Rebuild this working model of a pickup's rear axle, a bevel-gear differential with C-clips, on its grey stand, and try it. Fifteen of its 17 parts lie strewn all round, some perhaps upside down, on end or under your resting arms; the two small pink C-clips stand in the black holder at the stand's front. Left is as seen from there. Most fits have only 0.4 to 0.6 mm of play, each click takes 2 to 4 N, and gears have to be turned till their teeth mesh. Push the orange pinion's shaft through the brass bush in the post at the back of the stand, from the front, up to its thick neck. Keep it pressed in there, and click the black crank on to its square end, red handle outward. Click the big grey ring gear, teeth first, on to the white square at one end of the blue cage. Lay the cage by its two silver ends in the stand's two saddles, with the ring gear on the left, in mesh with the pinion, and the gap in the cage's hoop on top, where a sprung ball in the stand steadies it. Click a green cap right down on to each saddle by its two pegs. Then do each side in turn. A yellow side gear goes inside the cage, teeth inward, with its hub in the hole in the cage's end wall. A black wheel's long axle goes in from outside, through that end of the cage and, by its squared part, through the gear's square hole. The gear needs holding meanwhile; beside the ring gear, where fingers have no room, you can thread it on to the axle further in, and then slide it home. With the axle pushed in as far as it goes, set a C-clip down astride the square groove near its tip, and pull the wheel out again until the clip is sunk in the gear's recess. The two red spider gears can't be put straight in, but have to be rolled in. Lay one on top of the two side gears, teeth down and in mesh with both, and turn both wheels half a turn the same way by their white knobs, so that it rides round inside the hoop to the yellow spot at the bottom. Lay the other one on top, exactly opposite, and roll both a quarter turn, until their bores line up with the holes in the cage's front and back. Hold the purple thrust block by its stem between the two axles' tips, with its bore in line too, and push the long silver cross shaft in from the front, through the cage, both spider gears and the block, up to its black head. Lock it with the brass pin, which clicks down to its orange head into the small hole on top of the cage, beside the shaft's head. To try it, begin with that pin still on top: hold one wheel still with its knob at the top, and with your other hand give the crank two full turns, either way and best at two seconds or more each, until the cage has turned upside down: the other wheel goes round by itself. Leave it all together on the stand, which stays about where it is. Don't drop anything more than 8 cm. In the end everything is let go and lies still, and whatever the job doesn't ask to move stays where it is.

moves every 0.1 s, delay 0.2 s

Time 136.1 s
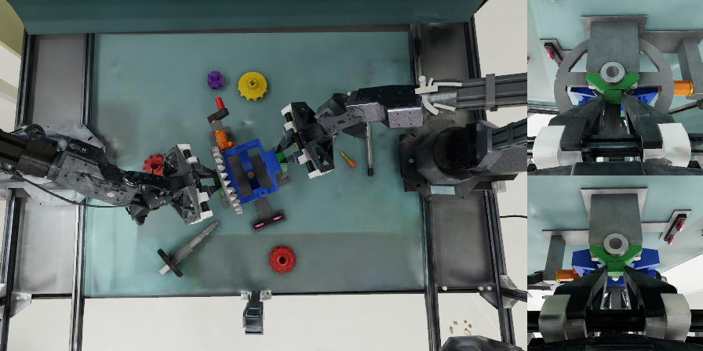C581 R512669289446581479535499406019 L479668275557580518466503594019

R500503499 L495509498
R500503499 L495509498
R500503499 L495509498
R500503499 L495508499
R500503500 L497505499500500501490
R500502500 L499503499500500500490
L500503500
R501502500500500500514 L499503499500501500514
R500502500500500500510 L499504499500500500510
R500501500500500500506 L499503499500500500506
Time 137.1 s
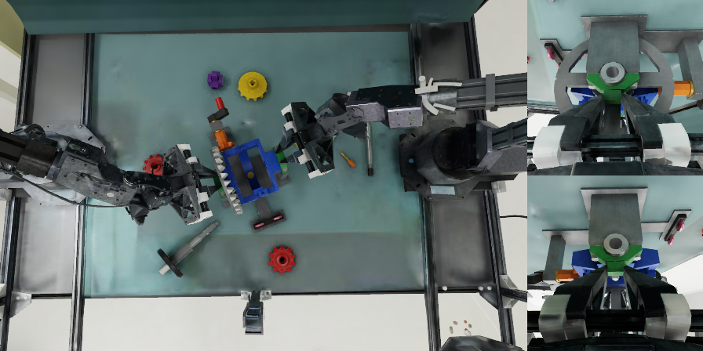C581 R513670288447582479535498406026 L479669275557580518466503594025

R498498502
R498498501
R498499501 L500501498
R498499501
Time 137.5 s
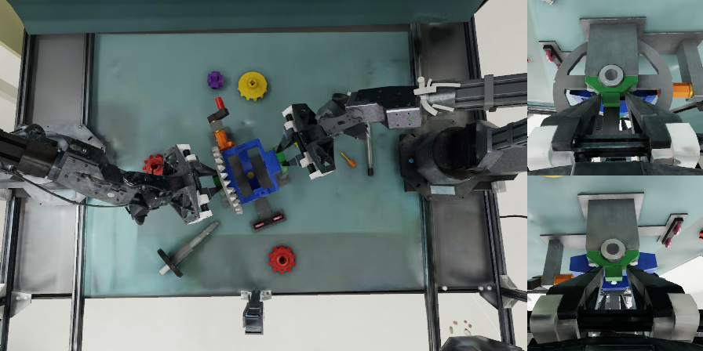C581 R513670288447582478535498406029 L479669275557580518466503594029

R498499501
R499499501
hold
R509484504501498500500 L491485496
R520469508502495501500 L482470494
R519469507504492502500 L485460500499500501500
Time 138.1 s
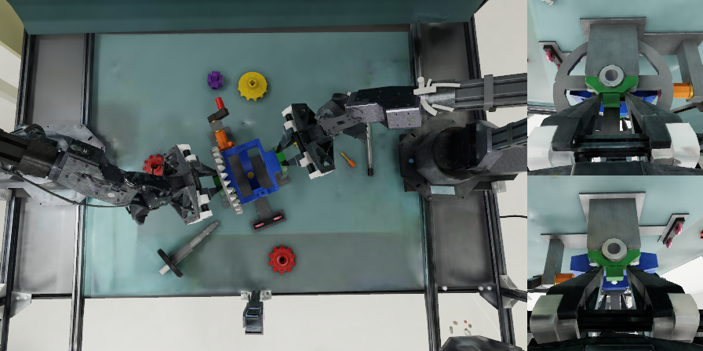C581 R515668289448583478538499407029 L477667274557580519466502594029

R514478505505491502500 L492457507498499502500
R509488502504491502500 L500460511498498502500
R507489502505490502500 L506464521496495503500
R507490502506488503500 L511469529495495505500
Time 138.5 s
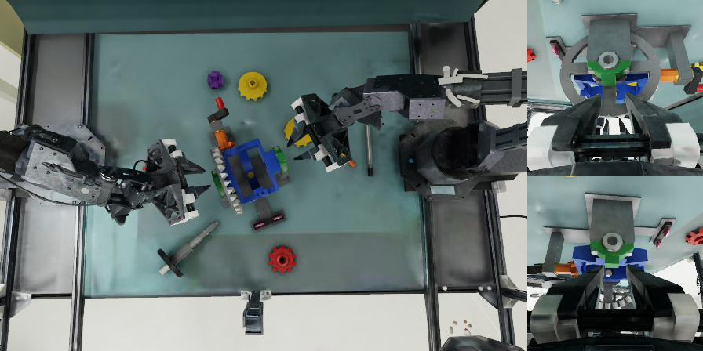C581 R520663290450583476548504412029 L474656276553583518466501594029

R506490502506488503500 L512473532495494505500
R505489502506488503500 L513481534495493505500
R506490501506488503500 L514488535495494507500
R505489502506488503500 L515490537495494507500
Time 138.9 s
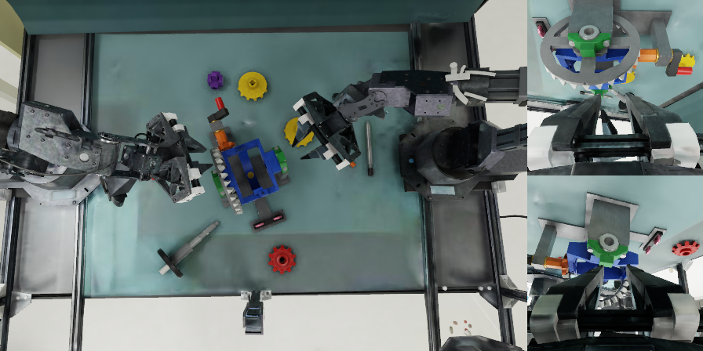C581 R523662290453585474561510421029 L477649287545587517460503592029

R505488501506487504500 L515493540494493508500
R504489502506486503500 L515494540494493508500
R503487502507487504500 L515495540494493508500
R504488502507487504500 L515495540494494507507
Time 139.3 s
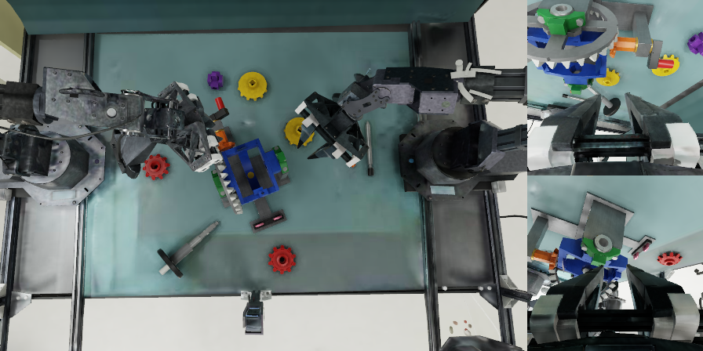C581 R525661290456586473572515432029 L482648299535592515454503589029

R504488502507487504500 L515495539495494507507
R504488502507487504500 L515494540495494507505
R503488503506487504500 L515494539495494507500
R503487503507487504500 L514494540495494507500
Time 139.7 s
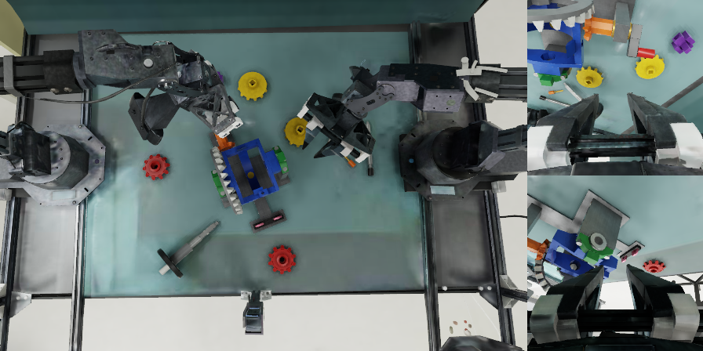C581 R528660290460587472583522448029 L487648314523597511447503585035

R504487503507487504500 L513494540495494507500
R504487502507486504500 L513503538495495506500
R504487502507485504500 L511511535496495505500
R503488502507487504500 L510513528496496504500
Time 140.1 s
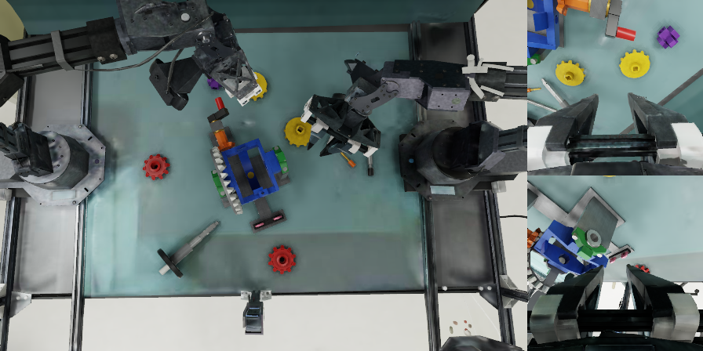C581 R531658290463589472590526466029 L492651328512599507440501580035

R503488502507488504500 L508517524497497503500
R503488502507487504500 L508521522497498503500
R503488502507486504500 L507524521498498503500
R504488502507486504500 L506526518498498501500
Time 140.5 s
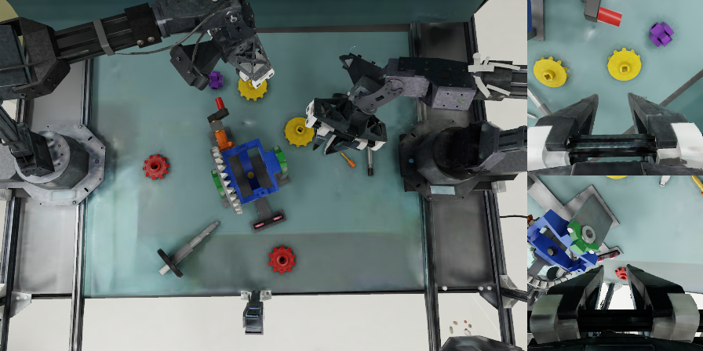C581 R533657290466590473594530483029 L495661336505600503437500578035

R504489502507486504500 L505528515499498500500
R503489501507487504500 L506528513499498500500
R504489501507487503500 L503531510
R503487500507486504500 L502533508
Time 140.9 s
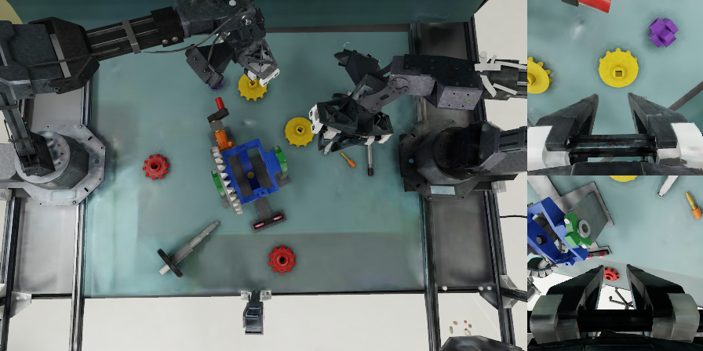C581 R535656290469591474595532499029 L496672340502600502436500576035

R504488499507485504500 L501533508
R505488499508483504500 L499519505
R506488500509481504500 L499504504
R507487499510480504500 L499495503
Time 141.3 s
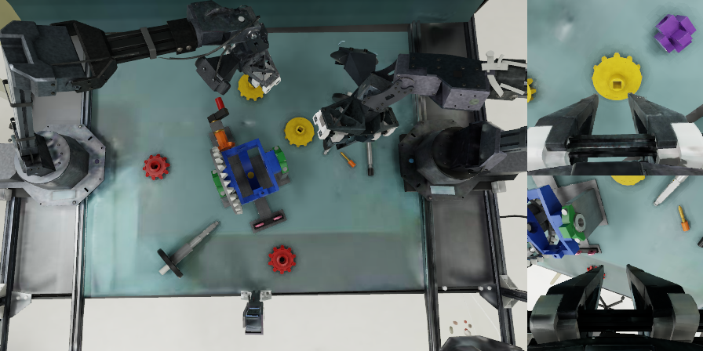C581 R538655291472593476593533518029 L497685342502600501435500576035

R507487499510479505500 L499493503
R507487499510479505500 L499493503
R508487500510479504500 L499493503
R508487500510479504500 L499493502
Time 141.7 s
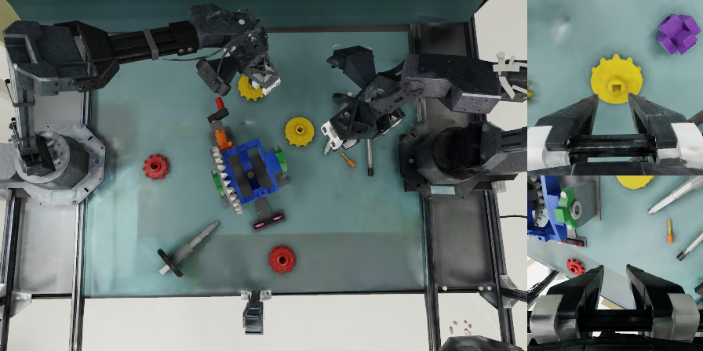C581 R542653290475595479584532544029 L497685342502600501435500576035

R507488500510479505500 L500494501
R507487500510479505500 L500494500
R508488500509479504500 L501494500
R508489500510479504500 L501495499
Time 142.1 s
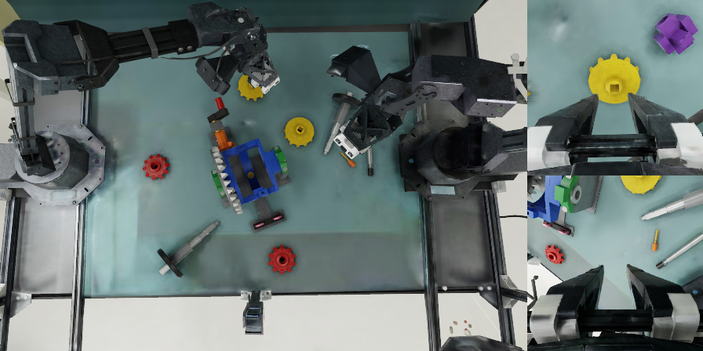C581 R546651291477596485566527570029 L497685342502600501435500576035

R508489500510480504500 L501497499
R509490499510479504500
R509491500510479503500
R509492500510480503500
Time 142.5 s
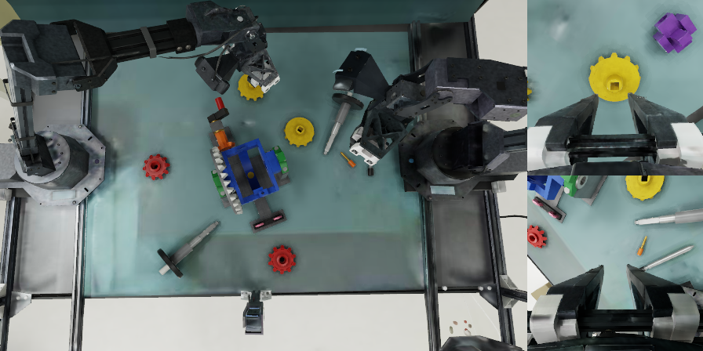C581 R549648291477597490545520587029 L497684342502600501435501576035

R510493500510480502500
R510494500509481502500
R509494500508483502500
R508495500506486502500
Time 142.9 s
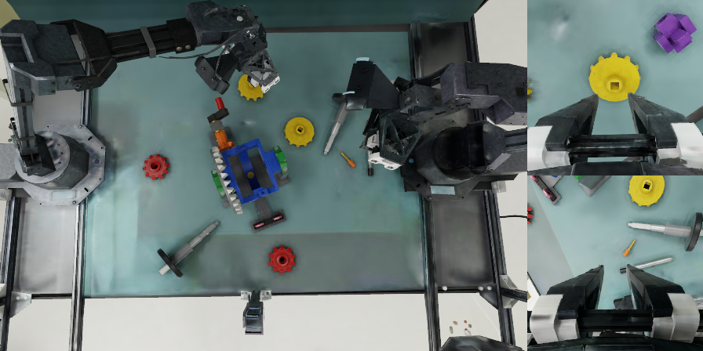C581 R553646291477597495524511596029 L497684342502600501435501576035

R507495499506486502500
R507496499507486502500
R506496499506486502500
R504497499504491501500
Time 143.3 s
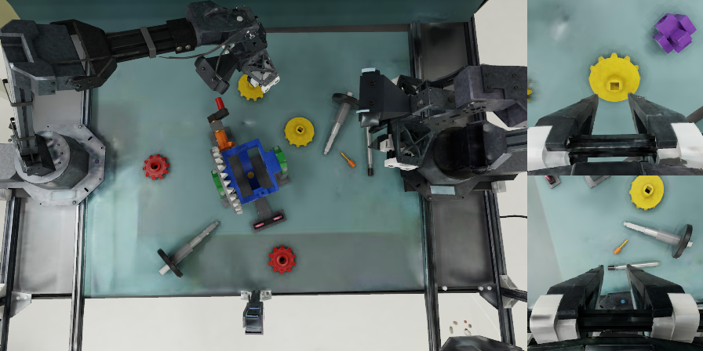C581 R555645291475597498507503600029 L497684342502600501435501576035

R501498499502497500500
hold
hold
hold
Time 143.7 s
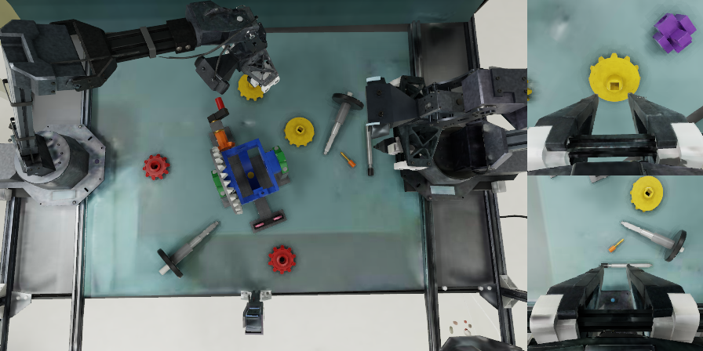C581 R557644291475597500499500600029 L497684342502600501435500576035

hold
hold
hold
hold
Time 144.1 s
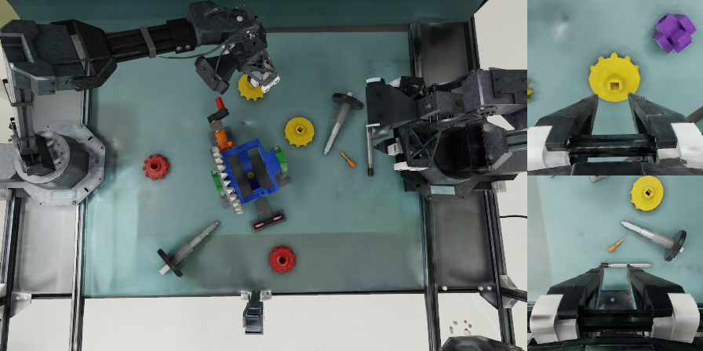C581 R557645291475597500499500600029 L497684342502600501435501576035

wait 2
L500502501
L500506500
L500506501
L499509499
L499511500
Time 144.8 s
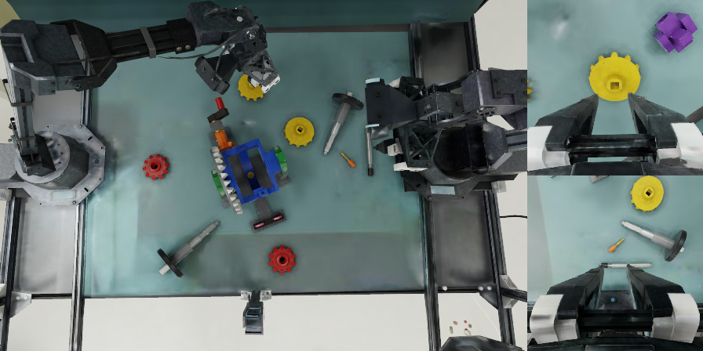C581 R556644291475597500499500600029 L497684343503600502435501576035

L498512500
L498514500
L498516500
L497516499
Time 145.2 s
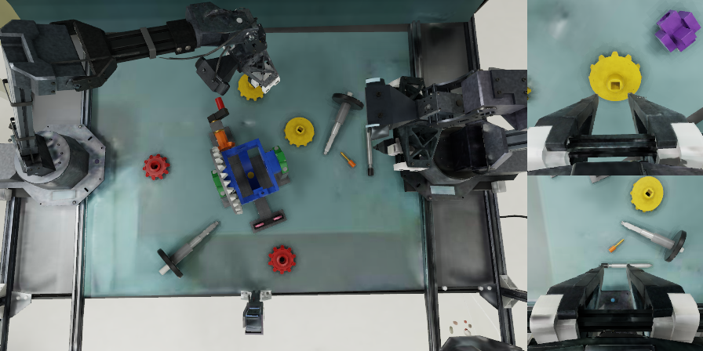C581 R556644291475597500499500600029 L497685343504600502435501576035

L497518499499500503500
L497519499499500503500
L497517499
L496518500
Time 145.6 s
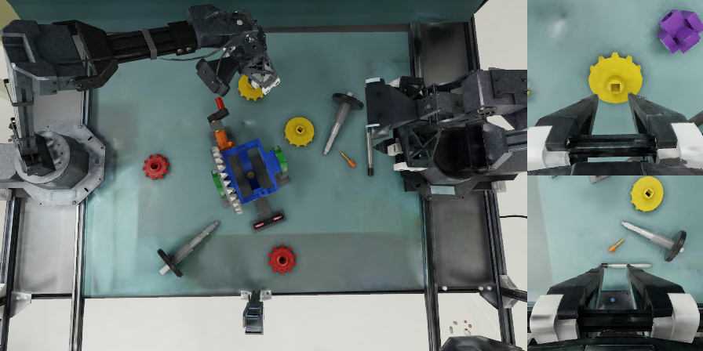C581 R556644291475597500499500600029 L498687343504600502435501576035

L497519499
L497518499
L497518500
L497519499
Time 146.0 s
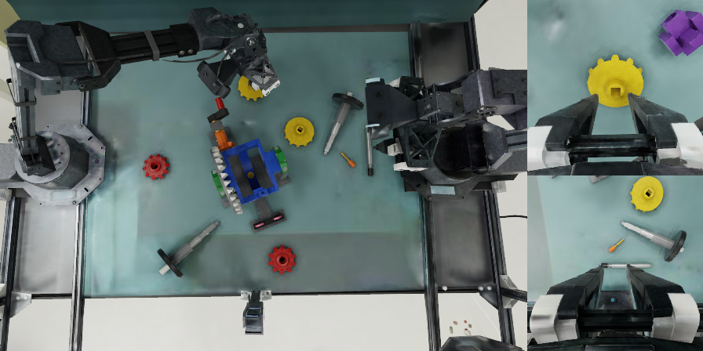C581 R556644291475597500499500600029 L498689343504600502435501576035

L496519499
L497515499
L496513499
L497512499
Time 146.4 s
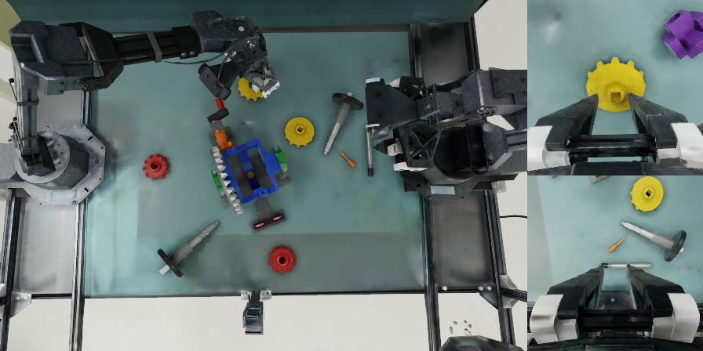C581 R556644291475597500499500600029 L498692343504600502435501576035

L497512499
L497511499
L497511499
L497508500
L498505500
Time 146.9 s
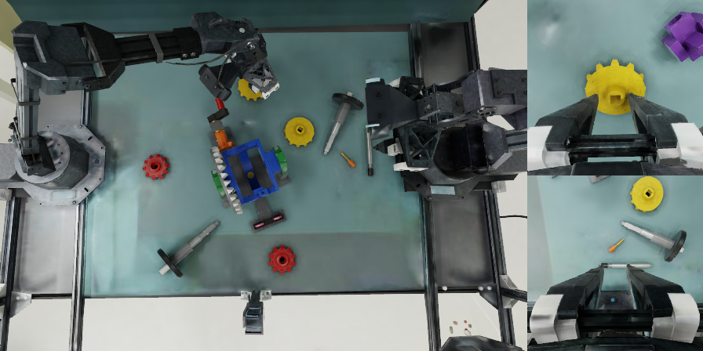C581 R556644291475597500499500600029 L497693343503600502435501576035

hold
hold
L499501500500500500476
L500500500500500500476
